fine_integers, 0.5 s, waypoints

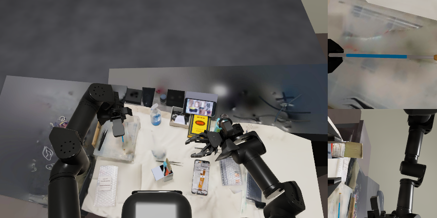R 379 -143 183, -29 96 1, 96 29 -1, 51. L 576 176 64, 7 1 -100, -17 99 0, 5. Camera 48 -14 1179, 46 -2 -89, -4 -100 1
37878,-14335,18269,-9870,-13268,-9836,5148,57566,17563,6359,-2635,30568,97,494

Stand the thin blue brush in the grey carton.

37872,-14331,18269,-9873,-13274,-9831,5116,52803,13539,16529,1598,26026,-2669,0
